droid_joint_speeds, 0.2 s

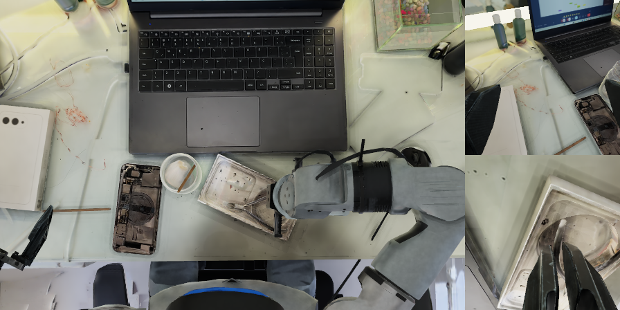R joints -92 -54 78 -37 -80 -73 10, 168 -74 27, 0 14 -99, -100 4 1, 6. L joints 17 46 91 -43 -37 77 -80, 164 279 183, 86 -40 -31, -42 -91 2, 82. Camera 161 6 862, 9 -1 -100, 0 -100 1

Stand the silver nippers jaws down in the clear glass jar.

[-0.26, -0.09, -0.11, 0.00, 0.23, -0.09, -0.10, 1.00, 0.26, 0.06, -0.16, 0.08, -0.03, -0.39, -0.01, 0.00]
